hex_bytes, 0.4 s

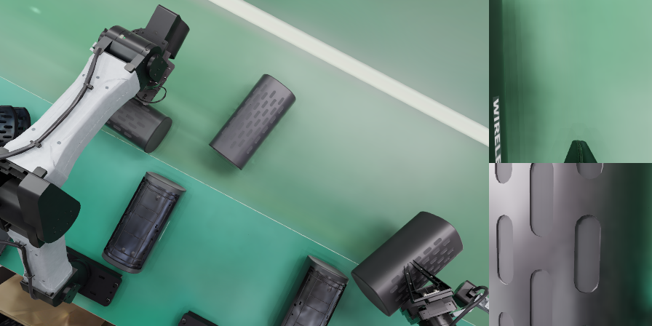R 337 592 -194, -23 56 79, 29 82 -50, 98. L -211 660 217, -32 93 21, 57 1 82, 0. Camera 715, 2 100 4, 100 -2 0

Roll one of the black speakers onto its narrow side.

7E98487E37AB8068082B87F48097EE7FA7F07FAFFF
